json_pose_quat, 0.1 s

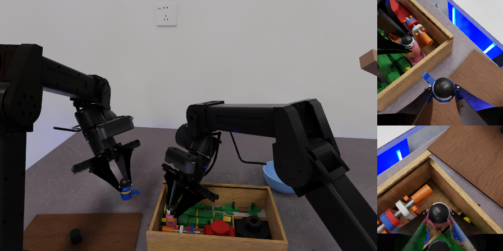R 269 89 73, -47 37 -80, 63 78 0, 23. L 274 206 130, -34 -54 -77, -82 57 -3, 23. Camera -195 -17 478, 92 14 -38, 15 -99 0
{"right": {"position": [0.269, 0.089, 0.073], "rotation": [0.298, -0.317, -0.894, -0.104], "gripper": 0.023}, "left": {"position": [0.274, 0.206, 0.130], "rotation": [0.293, 0.435, -0.835, 0.168], "gripper": 0.023}}

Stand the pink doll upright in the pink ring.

{"right": {"position": [0.269, 0.090, 0.054], "rotation": [0.295, -0.314, -0.896, -0.106], "gripper": 0.014}, "left": {"position": [0.269, 0.207, 0.130], "rotation": [0.302, 0.438, -0.831, 0.160], "gripper": 0.012}}
